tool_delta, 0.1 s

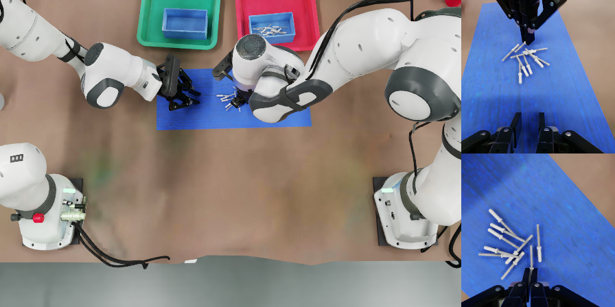R 37 1237 464, 0 100 1, 66 -1 75, 5. L -126 1240 471, 69 72 -7, -11 0 -99, 24. Camera 1257, -1 97 23, 100 1 0

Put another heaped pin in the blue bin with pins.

R501512447500499498495 L498499501500500499501
